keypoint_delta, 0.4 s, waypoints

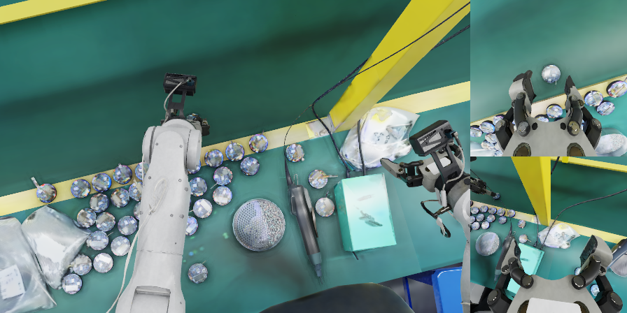R 337 955 208, -40 59 71, 87 -1 50, 121. L -107 1134 301, 3 89 45, 100 1 -9, 59. Camera 1176, 0 98 19, 100 0 0

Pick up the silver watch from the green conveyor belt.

L499504510498503492508504493
